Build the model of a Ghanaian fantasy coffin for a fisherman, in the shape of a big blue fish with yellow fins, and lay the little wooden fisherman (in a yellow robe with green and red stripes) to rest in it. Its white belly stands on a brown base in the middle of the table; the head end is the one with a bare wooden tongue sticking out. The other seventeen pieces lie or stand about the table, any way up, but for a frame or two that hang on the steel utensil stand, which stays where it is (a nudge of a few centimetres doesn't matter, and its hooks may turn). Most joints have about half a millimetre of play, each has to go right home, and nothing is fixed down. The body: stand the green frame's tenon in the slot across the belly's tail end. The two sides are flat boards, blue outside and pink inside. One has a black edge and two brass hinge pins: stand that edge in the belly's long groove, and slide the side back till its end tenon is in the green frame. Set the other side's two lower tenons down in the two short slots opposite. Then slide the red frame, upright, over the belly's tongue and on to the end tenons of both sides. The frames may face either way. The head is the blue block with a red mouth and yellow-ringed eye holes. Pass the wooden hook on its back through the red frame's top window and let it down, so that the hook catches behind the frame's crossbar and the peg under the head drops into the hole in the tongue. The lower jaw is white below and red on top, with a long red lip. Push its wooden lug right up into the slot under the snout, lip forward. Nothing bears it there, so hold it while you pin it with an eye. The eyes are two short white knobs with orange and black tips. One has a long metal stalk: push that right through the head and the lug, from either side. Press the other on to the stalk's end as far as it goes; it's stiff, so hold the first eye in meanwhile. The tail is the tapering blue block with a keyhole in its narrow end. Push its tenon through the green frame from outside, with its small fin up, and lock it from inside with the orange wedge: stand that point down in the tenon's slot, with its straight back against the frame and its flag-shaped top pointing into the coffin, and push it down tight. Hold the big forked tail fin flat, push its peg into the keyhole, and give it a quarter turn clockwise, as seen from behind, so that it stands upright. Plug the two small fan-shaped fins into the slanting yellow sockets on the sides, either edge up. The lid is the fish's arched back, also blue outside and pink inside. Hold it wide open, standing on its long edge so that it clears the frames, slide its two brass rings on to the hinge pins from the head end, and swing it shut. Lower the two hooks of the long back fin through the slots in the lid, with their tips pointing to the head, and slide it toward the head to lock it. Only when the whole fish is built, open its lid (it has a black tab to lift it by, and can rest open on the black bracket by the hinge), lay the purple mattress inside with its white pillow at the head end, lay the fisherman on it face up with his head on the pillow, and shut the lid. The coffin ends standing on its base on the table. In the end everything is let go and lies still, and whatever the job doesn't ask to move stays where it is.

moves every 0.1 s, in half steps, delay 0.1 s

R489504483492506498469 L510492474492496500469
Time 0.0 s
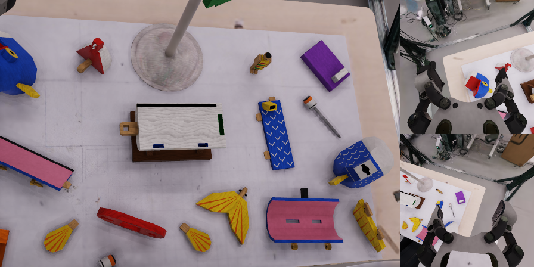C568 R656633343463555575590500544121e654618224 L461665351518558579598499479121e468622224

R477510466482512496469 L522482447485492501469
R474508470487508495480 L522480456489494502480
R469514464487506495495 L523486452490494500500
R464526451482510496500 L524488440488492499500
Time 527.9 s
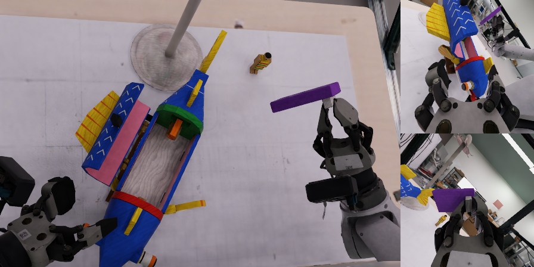C568 R594652314445461574565425509014e646623211 L511675274579520557555437446089e437598199

R466488478521474480490
R468488479523474480490
R466488478523474478490
R468488479521474478490
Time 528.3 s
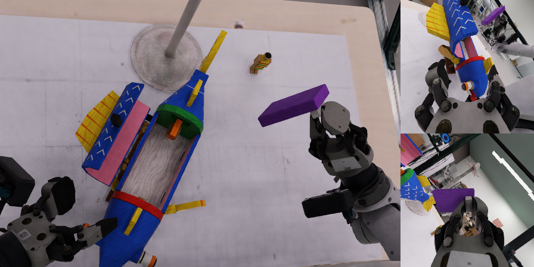C568 R586649309427460556552415507014e649622217 L511675274579520557555437446089e437598199

R468488479521474478490
R466486478521474478490
R466486478521474478490
R466488478521472478490
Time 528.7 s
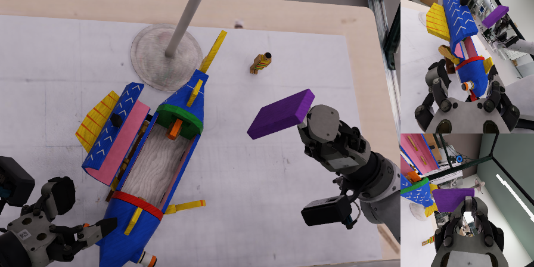C568 R580648305414465538538408503014e652620221 L511675274579520557555437446089e437598199

R465490480521472478490
R465490480522474476490
R465490480520474476490
R467492481520474476490
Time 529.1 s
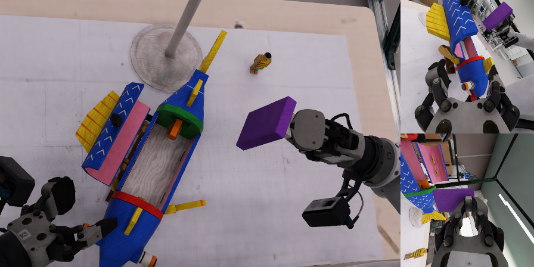C568 R571646299403479513521402494014e655618228 L511675274579520557555437446089e437598199

R467492481520474476490
R467492482519474478490
R467494482519474478490
R467496482520474476490
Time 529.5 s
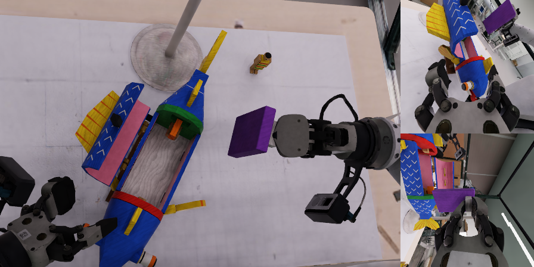C568 R564646294400496492505401484014e657615233 L511675274579520557555437446089e437598199

R467496482520474474490
R467496482518476473490
R467496482518476475490
R469498483518474475490
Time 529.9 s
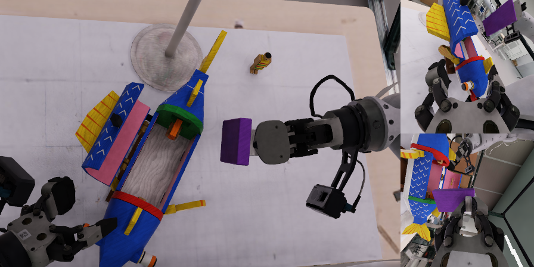C568 R558647290404517476490405471014e657613240 L511675274579520557555437446089e437598199

R467498484518474475490e499478553
R465498484518476473490e497474559
R470504485519476471490
R472502488519478471490
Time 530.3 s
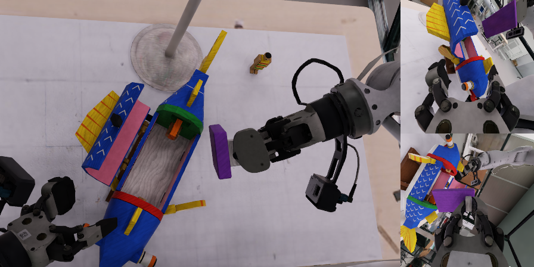C568 R552648287416539463478412458014e656610250 L511675274579520557555437446089e437598199

R468502487518478473490e480474561
R466502486518476473490e479466569
R472508490519476469490
R470506489519478471490
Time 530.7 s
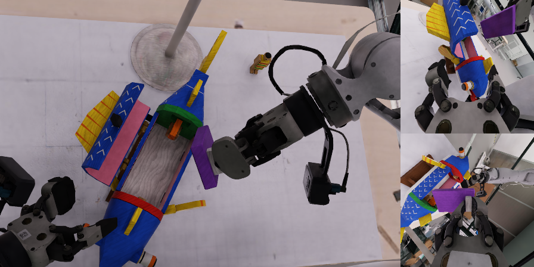C568 R546650284432560457468424444014e651605262 L511675274579520557555437446089e437598199

R468508489517478471490
R470510489517480469490e454444578
R475512494518482467490
R478516499518482467490
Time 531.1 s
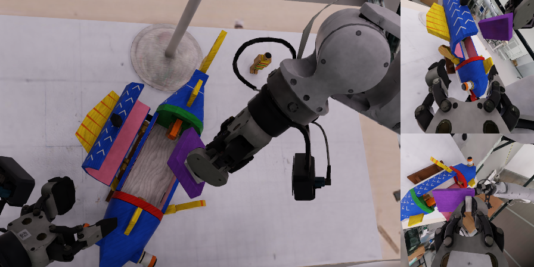C568 R541653281454578457461439432014e641599274 L511675274579520557555437446089e437598199

R476518499517480469490
R478518497519482467490
R478518499520482465490e412436548
R482518500517484469490
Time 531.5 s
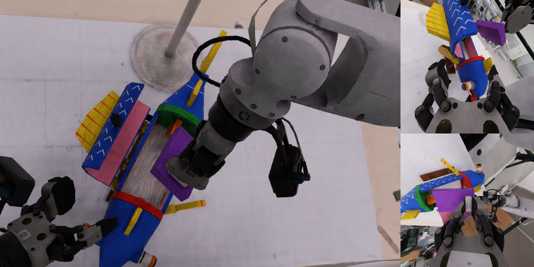C568 R537657280479590463457457421014e627588286 L511675274579520557555437446089e437598199

R483518502516488473490
R487516501513492478490e431458517
R491508502506494489490e456458513
R496508507506496489490
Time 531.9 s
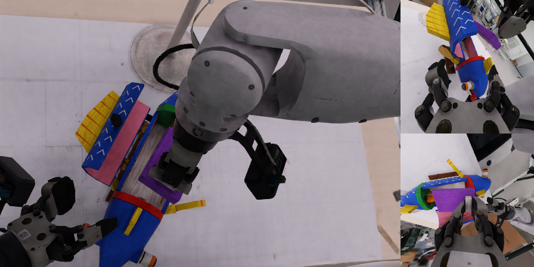C568 R534660280497595470457471415014e612580290 L511675274579520557555437446089e437598199

R498512508509496486490
R493512503510494484490
R491512502508494483490e438460501
R493510505506496489490e447454501
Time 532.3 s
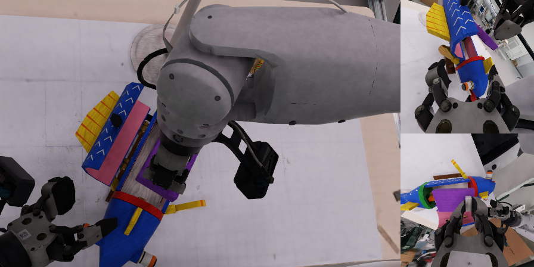C568 R533662280507596474457479412014e605577291 L511675274579520557555437446089e437598199

R499504512508496493490
R502500509
hold
hold
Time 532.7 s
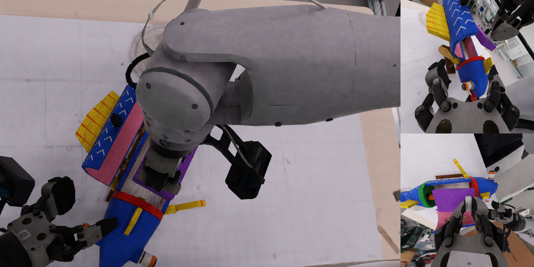C568 R532663281511597477458484411014e598571291 L511675274579520557555437446089e437598199

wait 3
R498508502504498491490
R494516501508496483490
R490516500510494484490
R494514499506496493490e455474490
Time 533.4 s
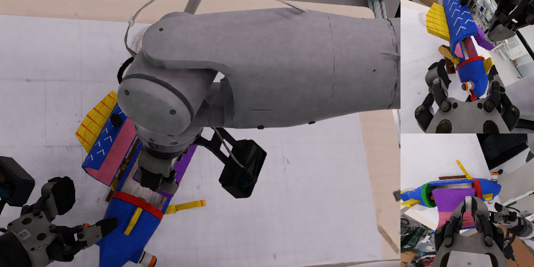C568 R532665281519596481458490410014e593571290 L511675274579520557555437446089e437598199

R496516499e471470494
R504514509
R501514504
R500508500
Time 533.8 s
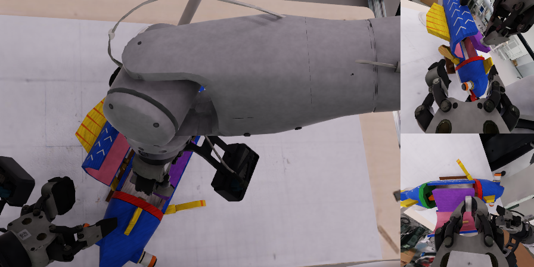C568 R531667281521596482459492409014e588568288 L511675274579520557555437446089e437598199

R498504498e490492498
Re490490498
hold
hold
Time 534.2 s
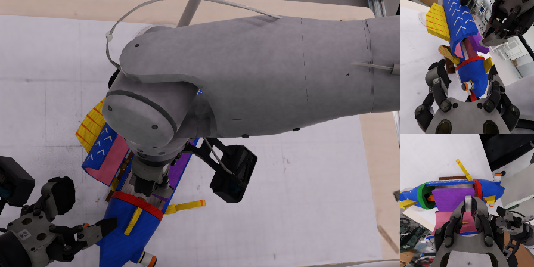C568 R531668281521596482459492409014e587567288 L511675274579520557555437446089e437598199

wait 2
R500504502500498500490
R500506502502496498490
R500504500
hold
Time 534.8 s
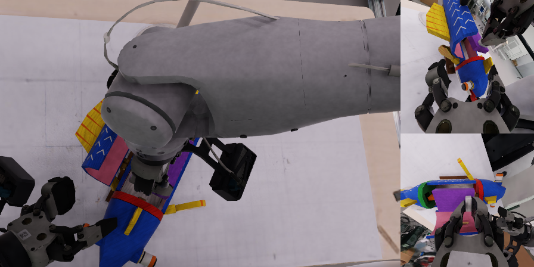C568 R531669281521596483460493408014e586567288 L511675274579520557555437446089e437598199

R500514500
R500526500
R500532498
R500532498
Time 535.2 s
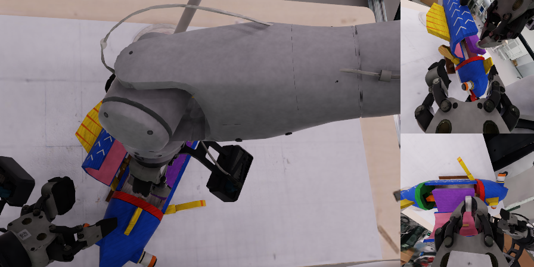C568 R531671282522596484460493408014e585568287 L511675274579520557555437446089e437598199

R500532498e489512494
R500532498e487512493
R502530502
R503530505
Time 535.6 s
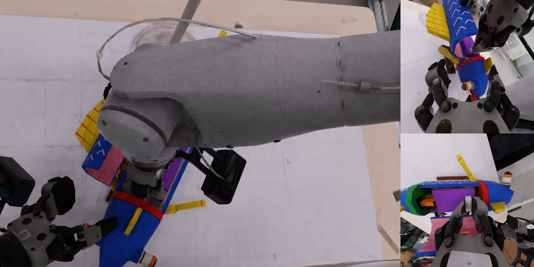C568 R531677282522596484461494408014e583571286 L511675274579520557555437446089e437598199

R505530505
R505530505
R502518502
R500516500
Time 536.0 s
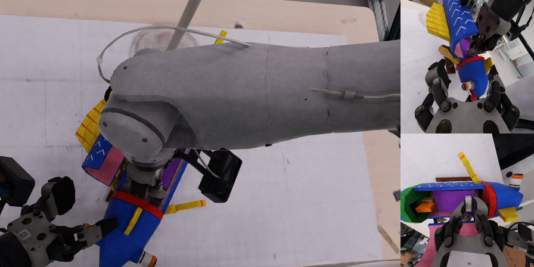C568 R532683283522596484460493408014e582575285 L511675274579520557555437446089e437598199

R500518500
R502520498
R500514498
R500506498
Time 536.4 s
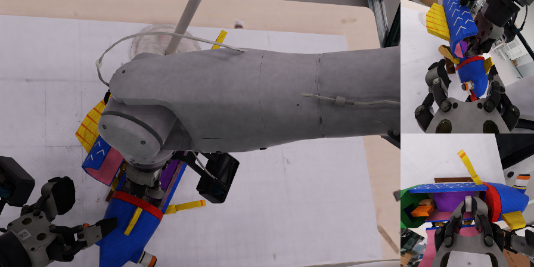C568 R532686283522596484460493408014e582577284 L511675274579520557555437446089e437598199

hold
R503504505
R504504511
R507504514
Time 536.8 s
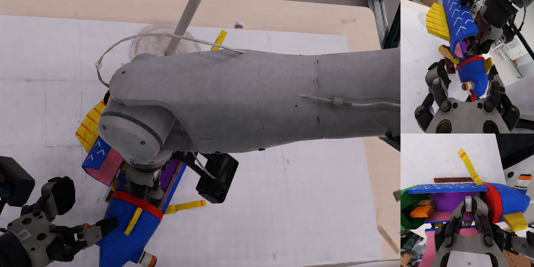C568 R532687283522596484461493408014e581578284 L511675274579520557555437446089e437598199

R506504510
R505504505
R503502503
hold
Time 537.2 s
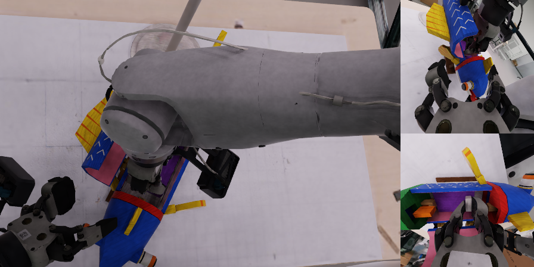C568 R532687285521596484461493408014e582578284 L511675274579520557555437446089e437598199

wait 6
R500502498500500500514
R500502498500500500507
hold
hold
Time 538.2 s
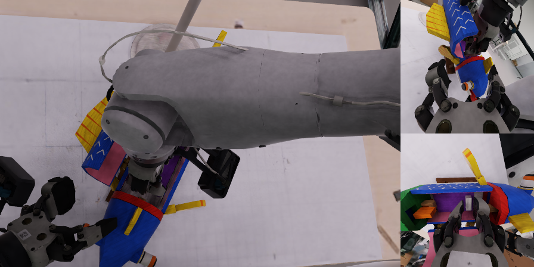C568 R533687285522596484461493408021e582578284 L511675274579520557555437446089e436598199

hold
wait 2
R497486503 L498494500489502495500
R495472505 L496488499477504491500
R492464507 L496482499472506488500
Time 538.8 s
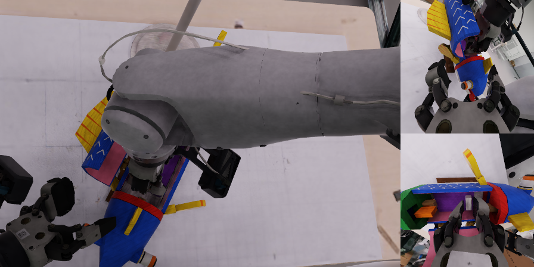C568 R533686285522596484461494408020e582577284 L511675274580522556554433449089e436597199

R490464506 L495482497470508485500
R490464506 L493484496470508485500
R490464506 L492486498470506487500
R494454501497502503532 L495488497472506488500
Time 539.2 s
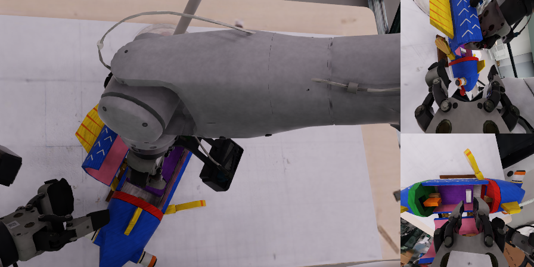C568 R531679286522596484461494408020e583573285 L509672273585525547544417464089e432593203

R495442495495502505532 L495488497472506488500
R500432492488504510521 L493492496474506488500
R500426490480508516505 L492494498476506489500
R503448497485506513500 L494498499483504494500
